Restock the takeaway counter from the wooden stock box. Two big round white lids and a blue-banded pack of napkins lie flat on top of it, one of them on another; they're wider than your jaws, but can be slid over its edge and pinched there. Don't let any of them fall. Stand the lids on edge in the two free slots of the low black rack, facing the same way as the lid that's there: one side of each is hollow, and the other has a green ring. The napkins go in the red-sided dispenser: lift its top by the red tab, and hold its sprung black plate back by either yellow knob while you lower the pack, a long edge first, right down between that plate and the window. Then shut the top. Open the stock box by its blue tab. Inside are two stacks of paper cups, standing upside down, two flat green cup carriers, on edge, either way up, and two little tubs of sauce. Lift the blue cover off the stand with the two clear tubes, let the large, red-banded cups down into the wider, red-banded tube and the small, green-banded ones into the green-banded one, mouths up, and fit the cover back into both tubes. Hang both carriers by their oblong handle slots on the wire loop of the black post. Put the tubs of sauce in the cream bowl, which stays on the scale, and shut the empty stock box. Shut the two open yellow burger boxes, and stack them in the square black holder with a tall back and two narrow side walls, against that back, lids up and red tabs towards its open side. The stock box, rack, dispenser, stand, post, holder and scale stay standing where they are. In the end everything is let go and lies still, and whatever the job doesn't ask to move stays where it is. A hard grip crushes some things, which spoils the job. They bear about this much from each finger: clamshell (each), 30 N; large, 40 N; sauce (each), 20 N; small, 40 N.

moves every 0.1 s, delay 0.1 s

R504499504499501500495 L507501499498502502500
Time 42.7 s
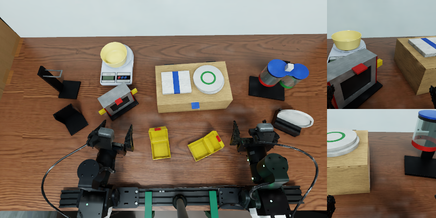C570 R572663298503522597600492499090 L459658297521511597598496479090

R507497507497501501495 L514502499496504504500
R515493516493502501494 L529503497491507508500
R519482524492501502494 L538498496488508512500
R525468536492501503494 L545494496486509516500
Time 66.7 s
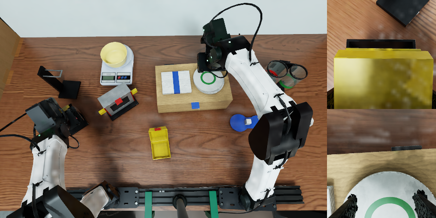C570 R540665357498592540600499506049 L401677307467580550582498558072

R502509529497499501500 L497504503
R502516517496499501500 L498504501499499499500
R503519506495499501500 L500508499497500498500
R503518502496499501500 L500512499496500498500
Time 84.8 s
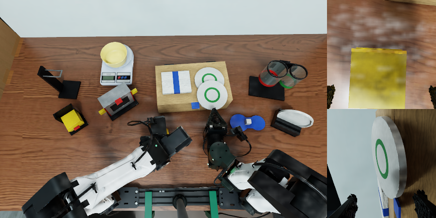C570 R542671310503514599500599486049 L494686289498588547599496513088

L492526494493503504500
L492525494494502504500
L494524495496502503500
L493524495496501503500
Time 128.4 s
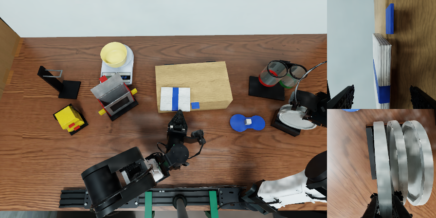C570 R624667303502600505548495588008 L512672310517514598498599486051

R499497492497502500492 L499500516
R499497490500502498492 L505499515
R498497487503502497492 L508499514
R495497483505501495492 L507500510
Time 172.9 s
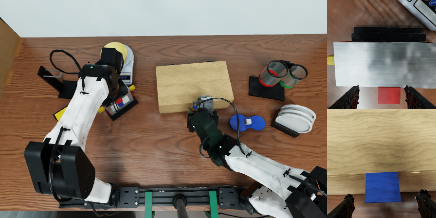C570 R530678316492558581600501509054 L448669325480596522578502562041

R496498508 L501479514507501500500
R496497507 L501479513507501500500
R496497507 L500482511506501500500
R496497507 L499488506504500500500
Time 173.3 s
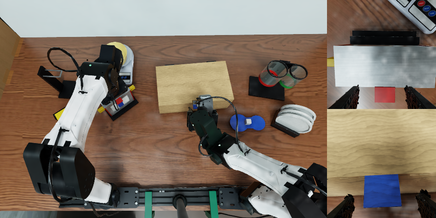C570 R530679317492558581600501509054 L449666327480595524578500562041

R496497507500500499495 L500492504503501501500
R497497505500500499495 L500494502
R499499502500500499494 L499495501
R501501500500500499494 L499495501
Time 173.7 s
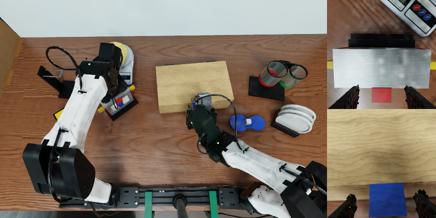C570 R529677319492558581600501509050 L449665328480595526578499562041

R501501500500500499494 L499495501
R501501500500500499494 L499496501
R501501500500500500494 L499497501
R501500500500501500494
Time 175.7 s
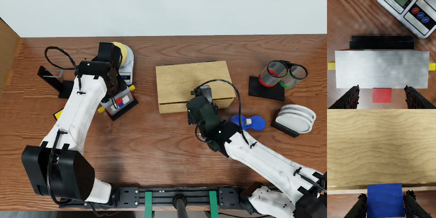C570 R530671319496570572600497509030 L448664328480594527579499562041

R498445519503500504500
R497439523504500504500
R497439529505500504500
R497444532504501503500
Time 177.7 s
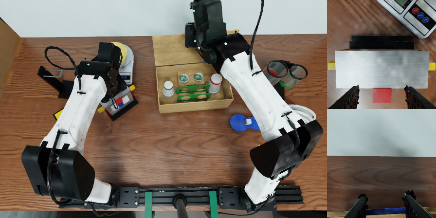C570 R525628371494556583600500508030 L448664328480594527579499562041

R498503521506499500500
R498503517505499501500
R498504516504499501500
R498505517504499501500
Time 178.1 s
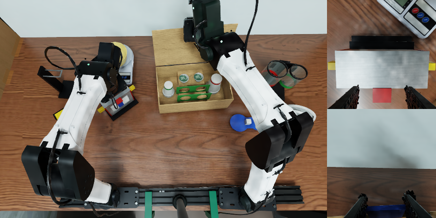C570 R525628377494550587600500508030 L448664328480594527579499562041

R498504515504499501500
R498505514504499501500
R498504510
R498504510
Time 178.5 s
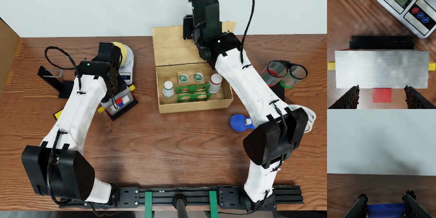C570 R525629381493546589600500508030 L448664328480594527579499562041

R498504511502499501500
R498504513503499501500
R498504510
R499503507
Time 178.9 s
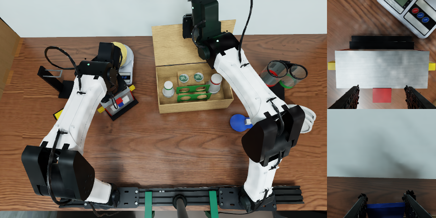C570 R524629383493544589600499508030 L448664328480594527579499562041

R499503505
R499503505
R499503505
R499503505
R499502504
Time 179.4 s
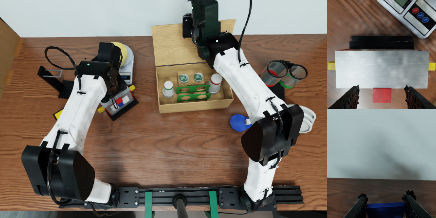C570 R524629384493543590600499508030 L448664328480594527579499562041

R500502502
R500501501
hold
hold
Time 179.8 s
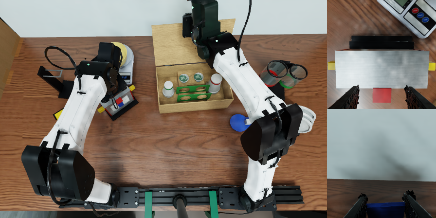C570 R524630385493543590600500508030 L448664328480594527579499562042

hold
R500501500500499500521 L508495503501508500512
R500501500500499500521 L516491505502516500512
R500502499499500499511 L533487510503534500506
R499501498 L545486513504548501500
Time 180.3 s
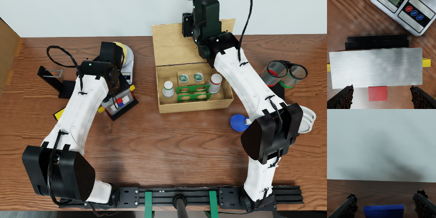C570 R525630385492543590600500509050 L451663329482594530584499554053

R499501498 L554491515505559501500
R499500498 L558498514504564502500
R499500498 L559505511503567503500
L560511511503569503500
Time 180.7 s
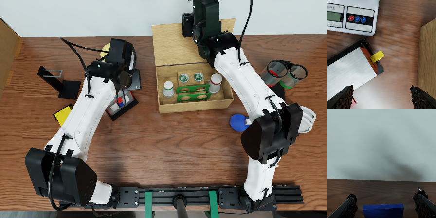C570 R525630385492543590600500509050 L467659335501591543600498503053

R498495495501500500500 L562519513503570503500
R497492491501499500500 L563528512502570504500
R501486482 L563536511502570504500
R503479472502498501500 L562538511503570502500
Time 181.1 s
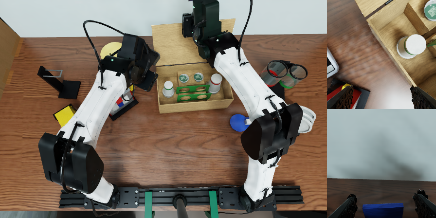C570 R525631385492544590600500509050 L485661341525589538580503440053

R513478457502498501500 L551537507502559501500
R523480448502497501500 L540536501501548500500
R532487440501496501500 L525525497500531499500
R536493436500495500500 L514516496499518498500
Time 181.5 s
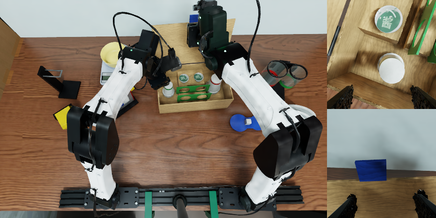C570 R529631373491546588599500510050 L500670345539589523536508407053

R542499435499496500500 L507512495498509498500
R542502435499495500500 L505512495496505498500
R539504435499494500500 L504513495495503498500
R538506434499494500500 L504513495495503498500
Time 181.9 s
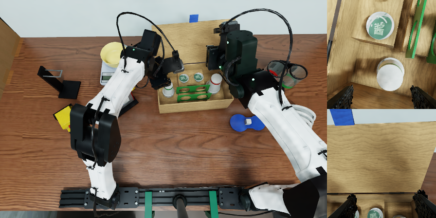C570 R544633352490550586599500512050 L501671345542588521527510404053

R537508434498493499500 L503512496496502499500
R536512433497493499500 L501509497497501499500
R535513434497492499500 L500505498
R533515434498491499500 L499503499
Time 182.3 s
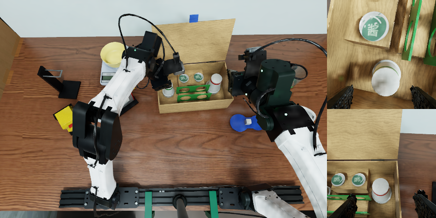C570 R559637331488554583599500514050 L502673344543588518525507403053

R531515436498490499500 L499503499
R528516438498490499500 L498503499
R517513451499489499500 L498503500
R508509464501488499500 L498503499
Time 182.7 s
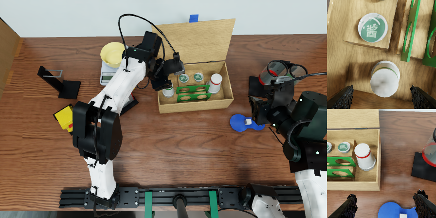C570 R574641310488559580599501514050 L503673344544588517525507403053

R497506480502489500500 L498503499
R493505490502491500500 L498503499
R490504494501493500500 L498502500
R493505495500496501500
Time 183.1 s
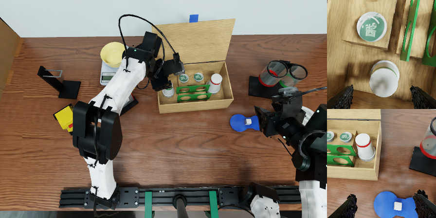C570 R576642304483559579598500521050 L503673343544588517525506403053

R495505495500497501500
R495504495
R497504496
R498502497
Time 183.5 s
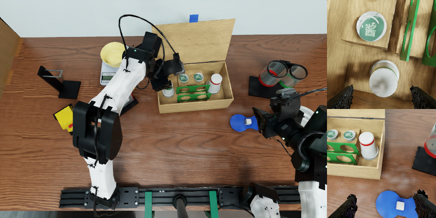C570 R575643303481559579597500523050 L503674343544588517525506403053

R500502499
hold
hold
hold
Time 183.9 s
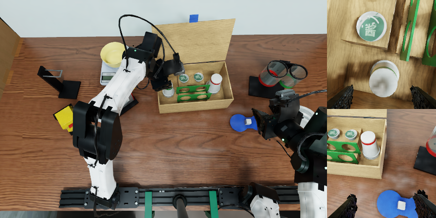C570 R575643303480558579597501524050 L503674343544588517525506403053

hold
L500503500499500501500
L500506501
L499512502497500501500
L498515502497500502500
L499510502
L499507503499500501500
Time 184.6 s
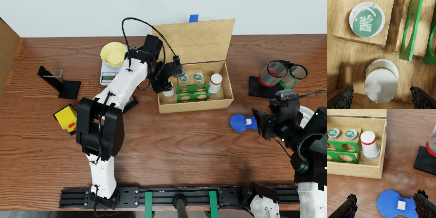C570 R575643303480558579597501524050 L502679343542590513525502403053

L499504503
L500505503499500501500
L500506503
L500506504
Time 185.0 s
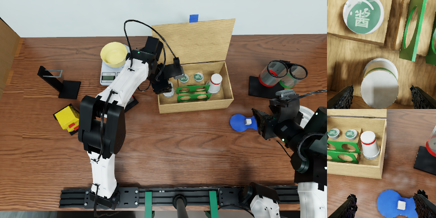C570 R575643303480558579597501524050 L502682343542590511525500403053

L500503504500500501500
L500504504
L500504504
L500504504
L499504504
L499504504
L499504504
L499504504499500501495
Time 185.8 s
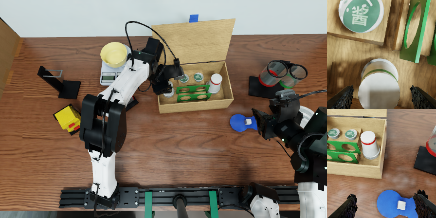C570 R575643303480558579597501524050 L503684343542590510525499403053

L499504503499500501495
L498502501499500501490
L497501500500500501490
L497500500500499501490
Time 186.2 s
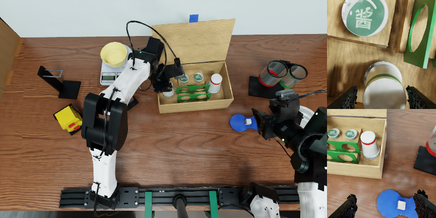C570 R575643303480558579597501524050 L503684344542590510524500403043

L498500499499499501490
L498500499499499501490
L498500500500499500495
L498500500500499500495
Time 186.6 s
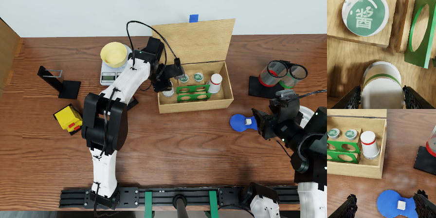C570 R575643303480558579597501524050 L503685344542590510524500403039

L498500500500499500495
L498500499500499500505
hold
L498500499
L498500498
L498500498
L498500498
L498500498
L498500498
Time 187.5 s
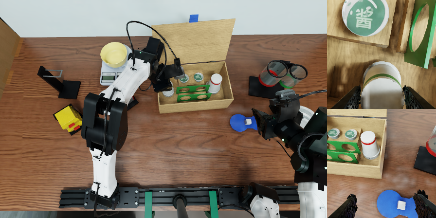C570 R575643303480558579597501524050 L503685344542590510524500403039

hold
hold
hold
R490500502498500508528 L499498500
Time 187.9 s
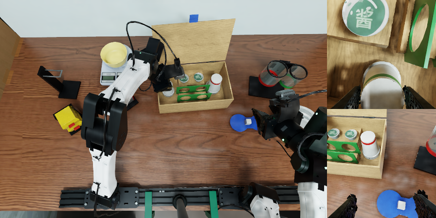C570 R575643303480558579597501524050 L503685344542590511524500403039

R480499505497500516528 L499495500
R461498510494500533513 L499489502
R444497513491500547500 L499483505
R433499513487500558500 L500474508
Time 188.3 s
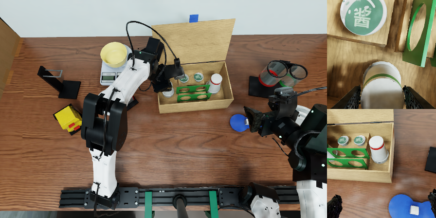C570 R569642306472555578596516523077 L503684343541591509524498403039

R430500511483501564500 L502467514503500499500
R433499508481501564500 L506460517506501498500
R437501505478500562500 L512457515507503497500
R444503503477499557500 L513453512507504497500
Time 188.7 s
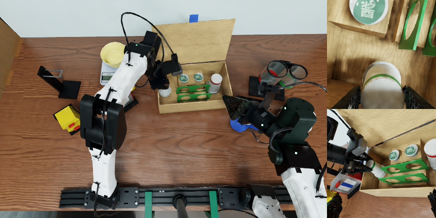C570 R549641313444534575571566524077 L500677343538592506528495404039

R450505503476498552500 L513451510507504497500
R456507504476498547500 L513449507507504496500
R460508505476499544500 L512447504507505496500
R463508507477500541500 L510449499505502494500
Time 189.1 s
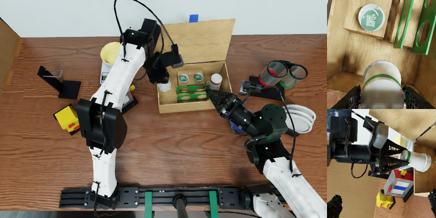C570 R531640315428508569528594518077 L499664343538592506528494404039

R466508510478501540500 L508451496503500492500
R474509511480502533500 L507458492494491483500
R481510510482503526500 L508461492487482474500
R491506507487503516500 L509464488480475467500
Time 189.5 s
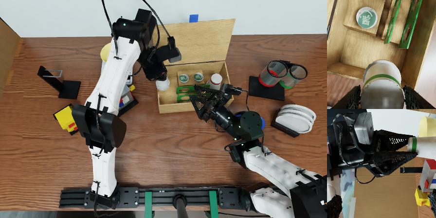C570 R520641317427491567491600504077 L497655340541591502536486408039

R497502505492503509500 L511463482475471462500
R500500503496502505500 L514455479474469459500
R498499501498501503500 L515446480475467457500
R497500501 L515444479474468457500
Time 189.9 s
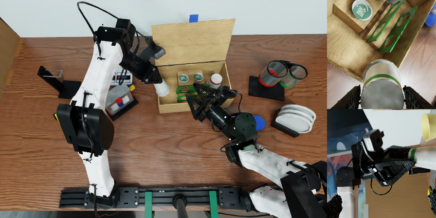C570 R519642318429489570481598496077 L493655335565576496557448436039

R497500500 L513444478473468457500
R498500500 L512447479473471459500
L510448478473474462500
L509451479474479465500
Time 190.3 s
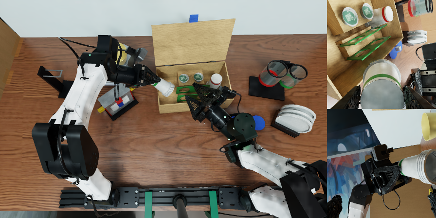C570 R518642318430489570480598495077 L493650331586549512551418475039

L508455479474483469500
L508461481477489475500
L507467483481494480500
L507470488490499486500
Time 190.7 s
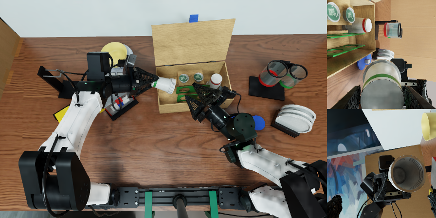C570 R518642318430489570480598495077 L493644328592530526530405504039

L507472491497502491500
L508472493503504494500
L508472494507505495500
L508472494509506496500
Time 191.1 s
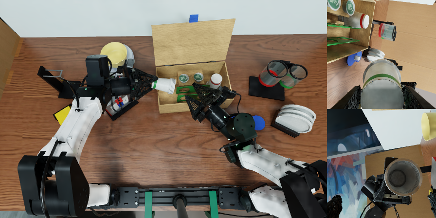C570 R518642318430489570480598495077 L493644327592528527523405520039

L508472494511506496500
L507474495510505497500
L505481497507504498500
L503489499504503499500
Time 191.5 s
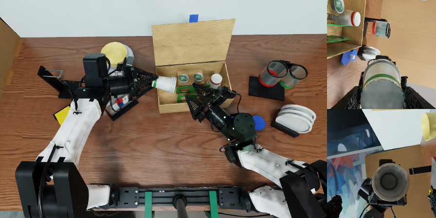C570 R518642318430489570480598495077 L493639326594523526520403514039

L503494501503502500500
L502498501
L502501501
L501502501
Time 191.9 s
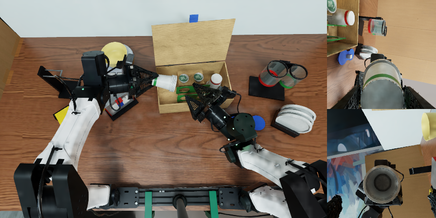C570 R518642318430489570480598495077 L494636326594521525519402510039

L501502501
L500502501
L500503501
L500503501
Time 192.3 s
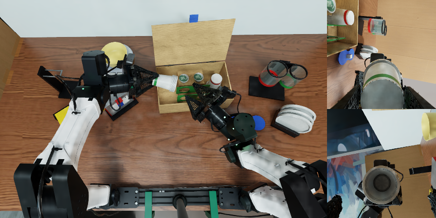C570 R518642318430489570480598495077 L494636325595521524520402509039

L500503501
L500503501
L500503501
R497498502 L500503501
R494497503501498500500 L500503501
R489495506502497500500 L500503501
R485493507502495500500 L500503501
R482491508502494500500 L500502501
R482491507502494500500
